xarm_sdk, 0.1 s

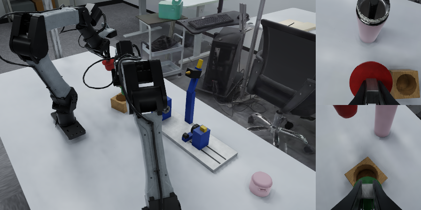R 246 264 154, 29 71 -64, 92 -39 -1, 14. L 261 428 197, 50 8 -86, 25 -97 6, 14. Camera -234 -591 692, 50 66 -56, 79 -61 0
right.set_servo_cartesian([246.0, 264.3, 153.8, -179.0, -50.4, 66.3])
right.set_gripper_position(119)
left.set_servo_cartesian([260.5, 428.2, 197.1, 176.3, -30.1, 16.3])
left.set_gripper_position(120)

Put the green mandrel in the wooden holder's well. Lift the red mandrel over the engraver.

right.set_servo_cartesian([245.9, 265.9, 154.5, -179.1, -50.7, 66.4])
right.set_gripper_position(0)
left.set_servo_cartesian([260.6, 428.3, 197.1, 176.3, -30.2, 16.3])
left.set_gripper_position(3)
